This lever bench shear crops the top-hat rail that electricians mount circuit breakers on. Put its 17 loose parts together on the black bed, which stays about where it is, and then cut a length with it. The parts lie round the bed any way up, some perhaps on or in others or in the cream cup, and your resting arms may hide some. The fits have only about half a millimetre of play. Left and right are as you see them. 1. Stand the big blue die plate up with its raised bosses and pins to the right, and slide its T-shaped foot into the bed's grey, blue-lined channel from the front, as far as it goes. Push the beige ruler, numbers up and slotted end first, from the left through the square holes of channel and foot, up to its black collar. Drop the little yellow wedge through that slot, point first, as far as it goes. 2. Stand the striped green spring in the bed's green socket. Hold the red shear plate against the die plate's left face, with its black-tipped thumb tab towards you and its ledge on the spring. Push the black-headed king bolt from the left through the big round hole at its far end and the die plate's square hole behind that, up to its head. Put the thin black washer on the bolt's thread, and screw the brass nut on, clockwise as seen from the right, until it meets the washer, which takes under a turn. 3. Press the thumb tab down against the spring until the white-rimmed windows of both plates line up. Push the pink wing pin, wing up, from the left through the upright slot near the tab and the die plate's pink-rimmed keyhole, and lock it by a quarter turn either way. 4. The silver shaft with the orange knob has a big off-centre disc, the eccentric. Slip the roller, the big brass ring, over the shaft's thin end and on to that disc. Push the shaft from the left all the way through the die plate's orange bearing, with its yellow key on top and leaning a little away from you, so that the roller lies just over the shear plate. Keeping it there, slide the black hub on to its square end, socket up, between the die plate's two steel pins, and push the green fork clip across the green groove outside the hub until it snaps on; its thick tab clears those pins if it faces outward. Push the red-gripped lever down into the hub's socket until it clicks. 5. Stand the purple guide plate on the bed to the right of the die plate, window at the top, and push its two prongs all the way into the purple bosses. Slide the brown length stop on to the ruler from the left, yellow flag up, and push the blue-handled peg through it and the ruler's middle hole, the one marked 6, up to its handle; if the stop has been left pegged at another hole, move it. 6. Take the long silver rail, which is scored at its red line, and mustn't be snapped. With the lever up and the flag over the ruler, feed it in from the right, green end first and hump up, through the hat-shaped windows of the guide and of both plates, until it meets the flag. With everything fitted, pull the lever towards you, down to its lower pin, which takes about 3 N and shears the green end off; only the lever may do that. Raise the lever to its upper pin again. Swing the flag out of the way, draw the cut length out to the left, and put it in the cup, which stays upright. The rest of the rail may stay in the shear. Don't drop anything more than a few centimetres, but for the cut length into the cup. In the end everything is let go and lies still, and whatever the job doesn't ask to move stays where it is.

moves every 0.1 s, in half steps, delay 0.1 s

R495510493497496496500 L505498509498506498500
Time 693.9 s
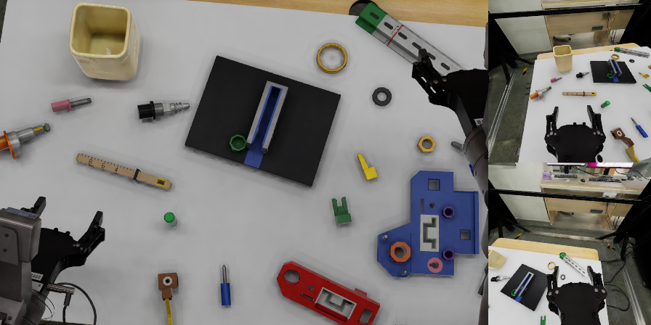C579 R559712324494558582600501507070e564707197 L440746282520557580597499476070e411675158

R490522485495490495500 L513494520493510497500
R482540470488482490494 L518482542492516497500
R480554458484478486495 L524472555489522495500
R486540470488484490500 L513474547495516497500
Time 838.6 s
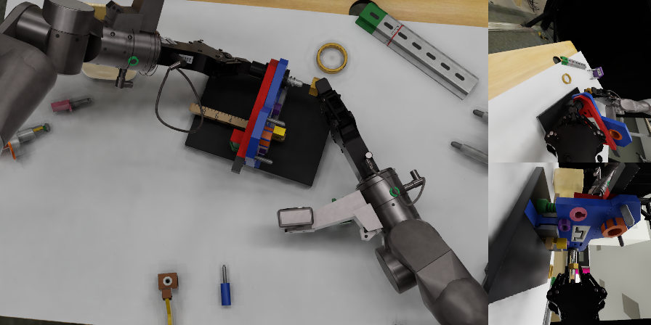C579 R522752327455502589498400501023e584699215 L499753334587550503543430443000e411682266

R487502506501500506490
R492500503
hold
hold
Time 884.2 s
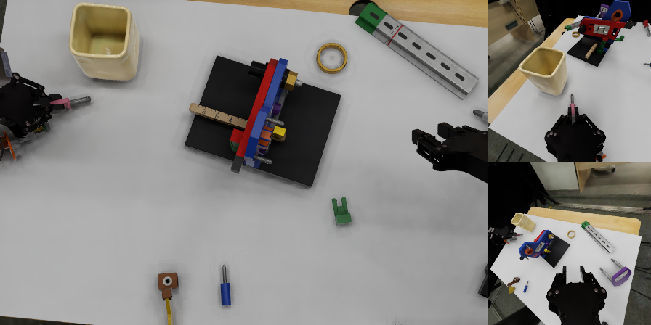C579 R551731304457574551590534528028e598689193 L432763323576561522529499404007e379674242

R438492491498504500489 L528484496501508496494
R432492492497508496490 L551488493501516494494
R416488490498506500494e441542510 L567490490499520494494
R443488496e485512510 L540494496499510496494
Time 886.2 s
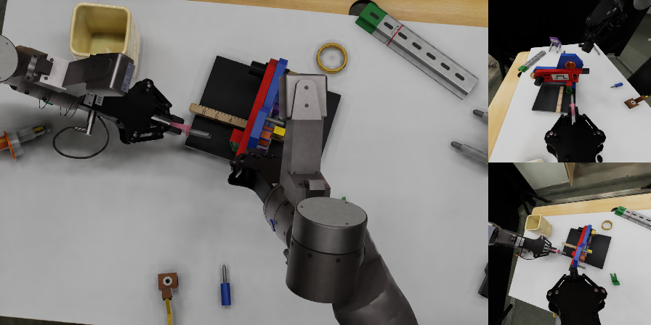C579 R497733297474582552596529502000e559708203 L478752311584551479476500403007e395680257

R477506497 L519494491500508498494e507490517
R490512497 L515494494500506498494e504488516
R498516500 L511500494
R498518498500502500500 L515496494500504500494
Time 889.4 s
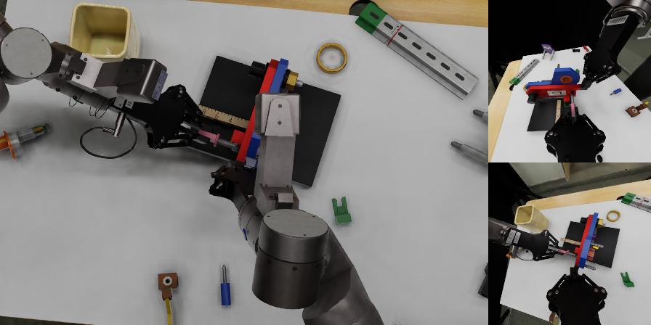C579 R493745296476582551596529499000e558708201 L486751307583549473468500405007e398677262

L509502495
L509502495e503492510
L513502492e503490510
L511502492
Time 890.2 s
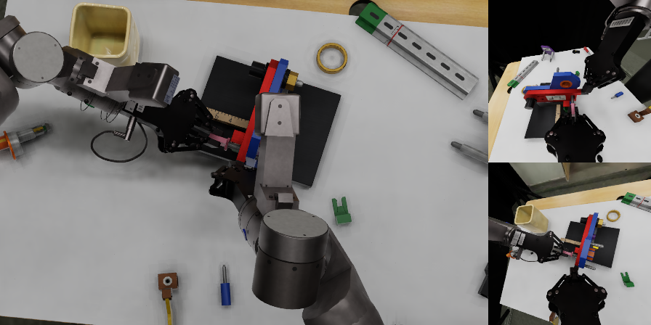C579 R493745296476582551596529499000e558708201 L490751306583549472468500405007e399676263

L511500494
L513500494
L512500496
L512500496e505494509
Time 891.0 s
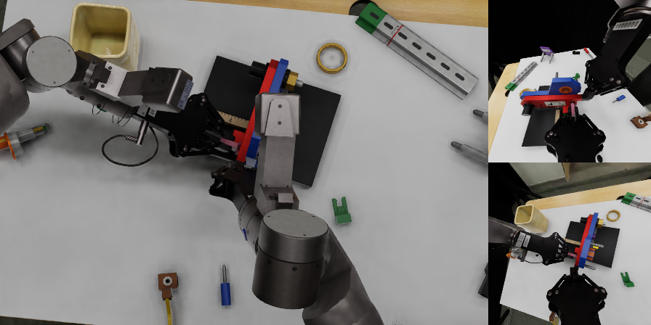C579 R493745296476582551596529499000e558708201 L494751305582549472468500405007e399675264

L510500497
L508500497
L508500497
L508500497
L508500497
L508500497
L508500497
L508500497
L508500497
L506500497516502496494
L504500497531500490494
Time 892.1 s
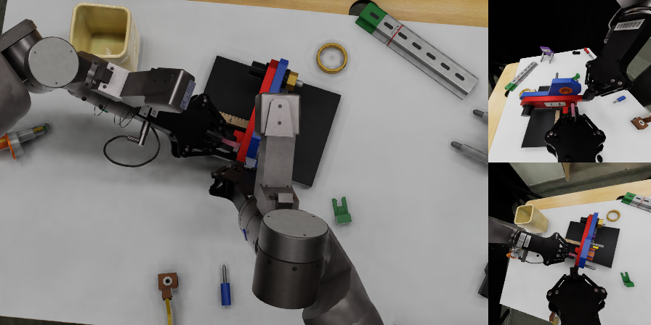C579 R493745296476582551596529499000e558708201 L494751305582550474467505406007e398675263

L503500495535498487494
L503500495535498487494
L503500495535500487494
L503500495535500487494
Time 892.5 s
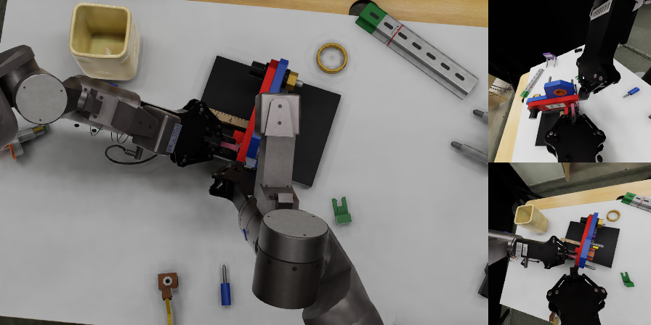C579 R493745296476582551596529499000e558708201 L494751304587547487469533411006e393675259

L503500495535498489494
L503502495535498489494
L503502495535500487494
L504502497533500487494
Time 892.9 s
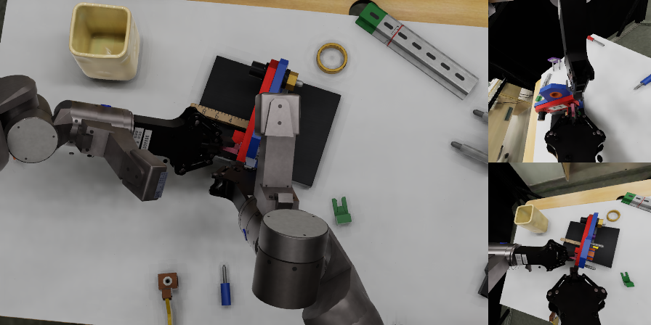C579 R493745296476582551596529499000e558708201 L494751304591541500473559424006e390677254

L504502497533500487494
L504502497535498487494e502528469
L506502497535498487494e506530471
L504502497535498487494
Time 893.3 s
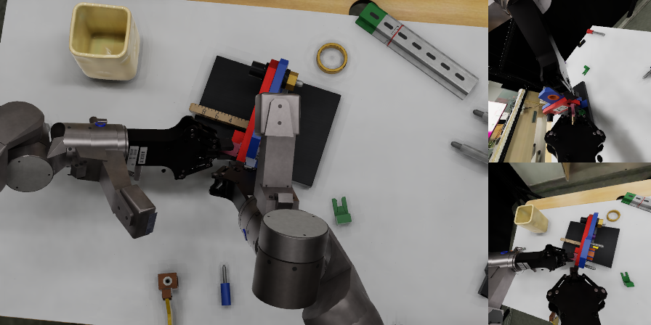C579 R493745296476582551596529499000e558708201 L493751303594532510479579442007e390681250

L504502497535500487494
L504504499533500487494
L504504499535500487494
L506504499535498487494
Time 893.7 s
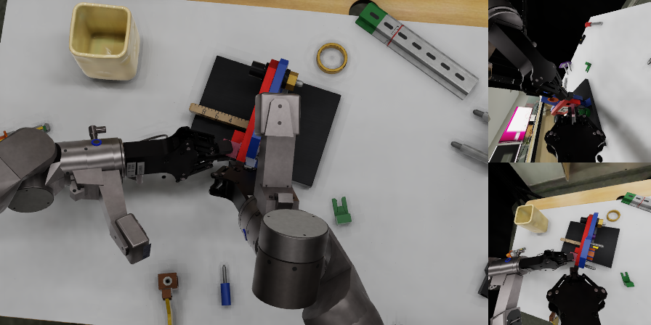C579 R493745296476582551596529499000e558708201 L493751303597520516487593466007e392686247

L506504499535498487494
L504504499535500489494
L506502499535500489494
L506502501535500487494
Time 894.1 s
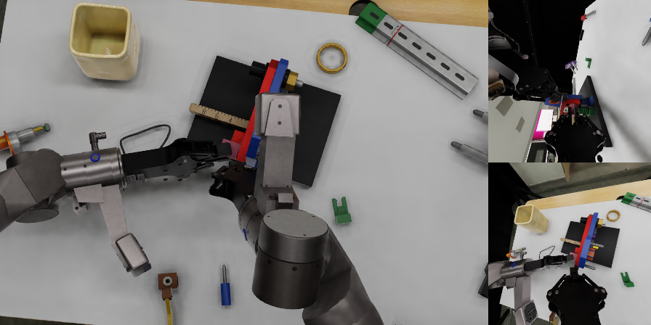C579 R493745296476582551596529499000e558708201 L493752303598506520495600492007e397689247

L506502501519500491494
L506502501
L506500499
L506500499
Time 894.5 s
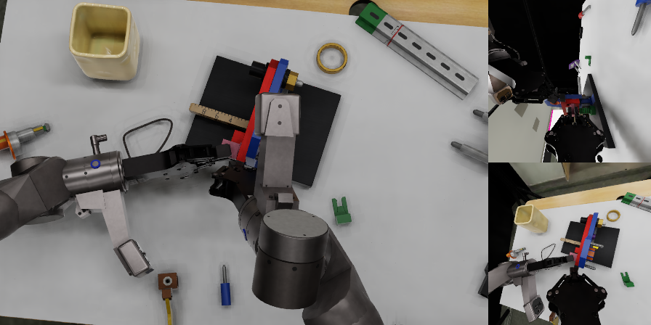C579 R493745296476582551596529499000e558708201 L493752303598501520499600500007e401692248

L506500501
L506500501
L506500501
L506500499
L504500499
L502500500
L502500500500500500514
L504500499500500500511
L504500499500500500508
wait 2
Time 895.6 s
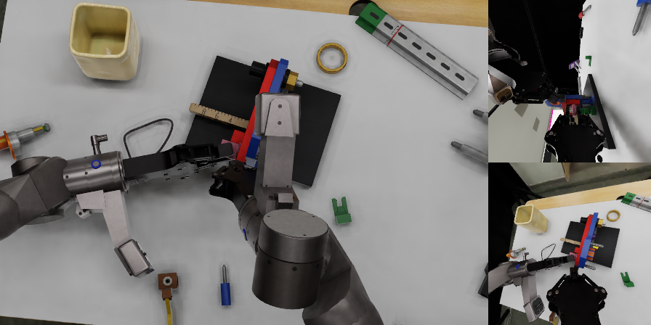C579 R493745296476582551596529499000e557708201 L494752303598501520499600500016e401692247

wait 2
R500492500 L490500497
R500484500 L479500497
R495478497 L463500493
R491476493 L456502488
R491470491 L450506491510506513500
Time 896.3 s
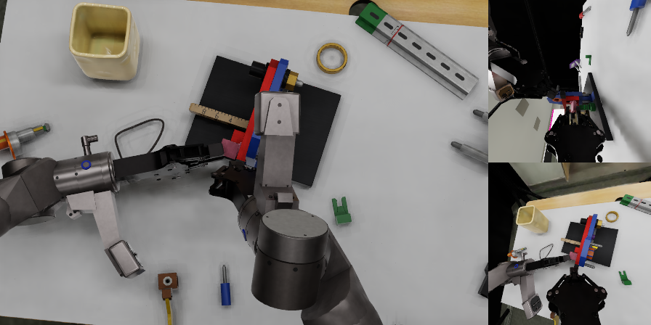C579 R493742295477583551596528499000e556708201 L488751302598500520500600500016e398690247

R493464491500496502500 L451506497518510524500
R522466501503490506500 L451500507520510523500
R556470510505486507500 L454500505519510520500
R569478514505488503500 L462502503517508518500
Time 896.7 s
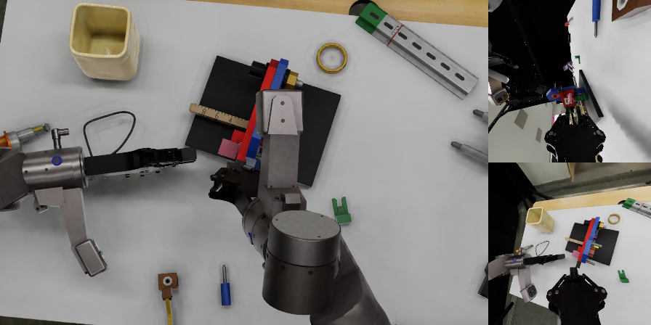C579 R497735294470581550595531506000e560707200 L479752301598513514485598514016e391684247

R569482514505490503500 L460502506515506518500
R571482516505490503500e599474516 L458500504515508518500
R577484517504490501500e610464521 L454502505515508518500
R580486521506492499500 L452500507517508518505
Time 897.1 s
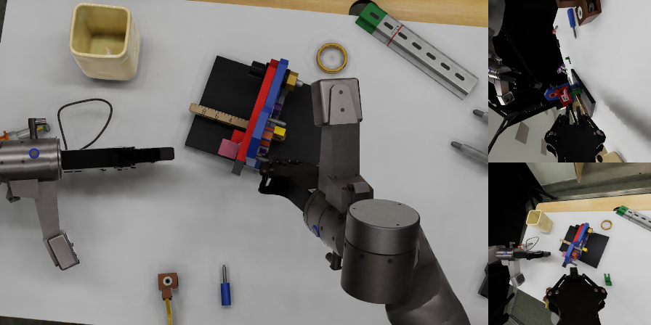C579 R509732296463579549593535515000e577703201 L471753302596525511473593525016e386678248

R580490521506492501500 L451502507517508518505
R575492518504492501500e595442503 L451502507517506518500
R581500515504494499500e595434501 L449502507517506518500
R581500517506492499500 L444500506515508520500
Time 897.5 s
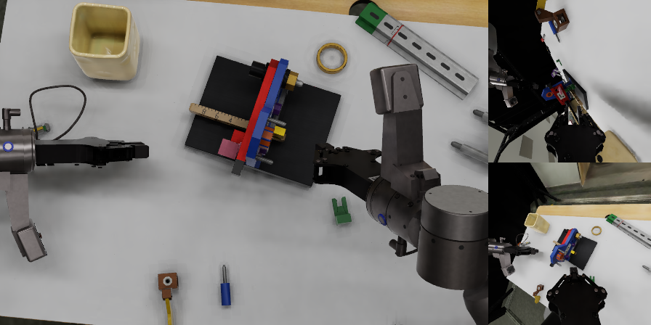C579 R523730300457576549590537522000e595693201 L461754303593535509464585538020e381673247

R581504517506494497500 L445500508515508520500
R579506515506494499500 L443500508517508518505e480480485
R579506513504494499500e555434490 L440500507517506518505e479480483
R580508511504494497500 L443498508516504516500
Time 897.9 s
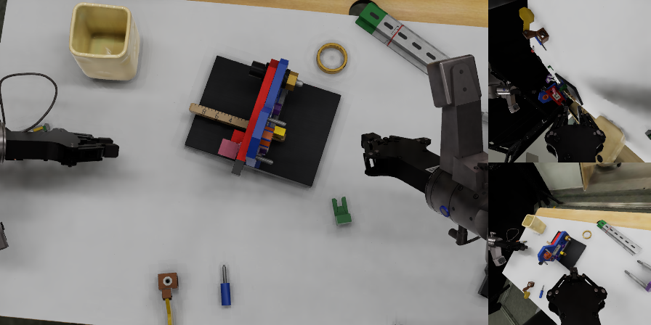C579 R538731302453574549588537528000e607681199 L450754304588547509455575549024e377668245

R574506512506494499500 L434500505517508520500
R572506510506494499500 L428500506517510522500
R559506506504494497500 L438500507514506516500
R549502505504494497500 L440500505514506516500
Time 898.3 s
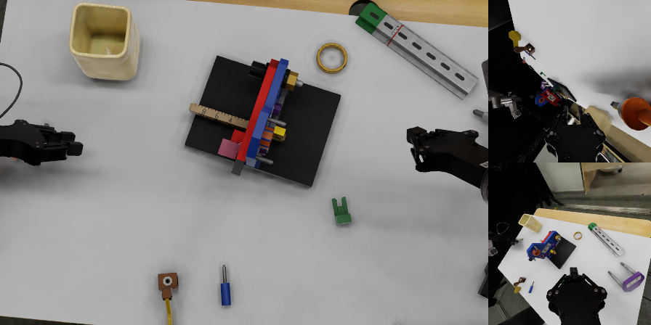C579 R551731304451572550587536534000e614670198 L437754306581557510449562560025e373662243

R543498504504494499500 L432502502517508520500
R539498505 L434500503515506518500
R523500503 L436500501514506516500
R506500501 L431500500517508518500
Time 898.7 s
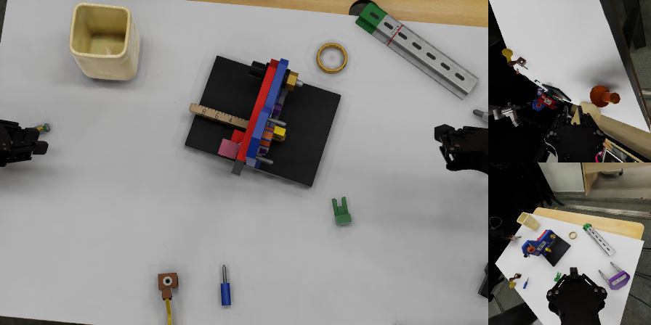C579 R558731305450571549586535537000e616666198 L424755306574566513446548570025e370658240

L431500498515506518500
L462498499507504509500
L469500496505504507500
L465500497507504509500
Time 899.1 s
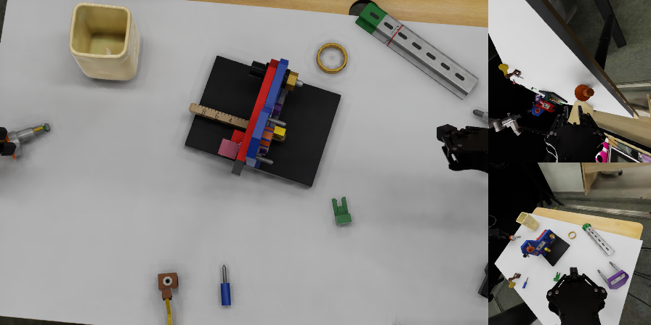C579 R558731305450571549586535537000e616665198 L415755306569571515446537575025e368655238

L461500495507502509500
L469500496507502507500
L475502495505504507500
L479502495503502506500
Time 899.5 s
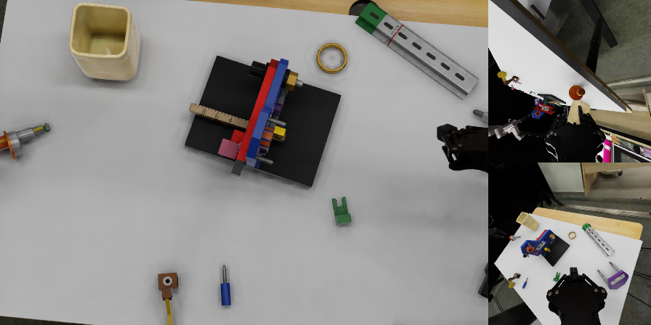C579 R558731305450571550586535537000e616665198 L409755305565574517445530578025e368653236

L486500498503502504500
L488506498503502504500
L490512499503502506500
L490516499503502506500
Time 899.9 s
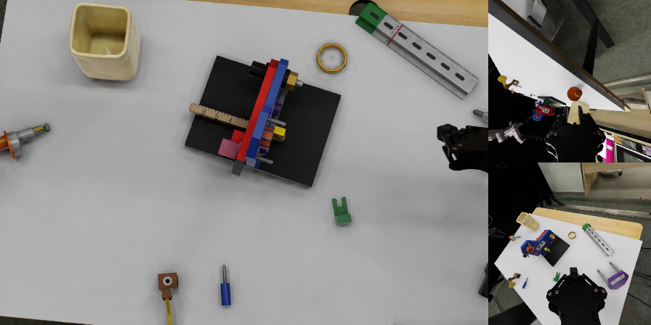C579 R558731305450571550586535537000e616665198 L407756305564575518445527579025e367653236

L496512499
L495508497
L496504499
L498502498
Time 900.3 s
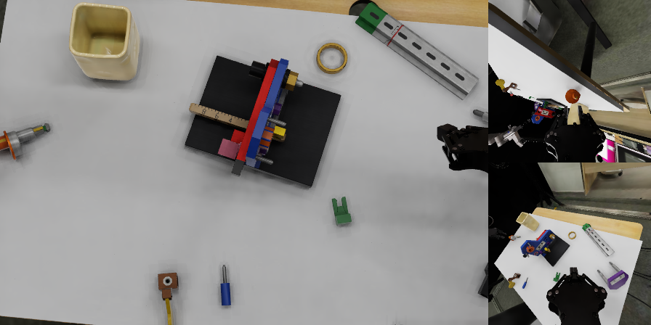C579 R558731305450571550586535537000e616665198 L406757305563575519446526580025e368653236

L498502498
L498502498
L498502498
L498502498
L498502498
hold
L498502498495492497500
L500500498493486493500
L497502496486480488500
L496502499484474484500
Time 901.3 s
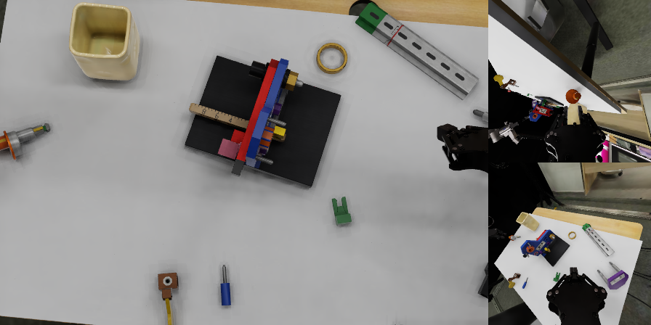C579 R558731305450571550586535537000e616665198 L406757305565573520440533573025e368654236

L496502499482472484500
L499502496482472484500
L500502498481472482500
L497504496481472482500
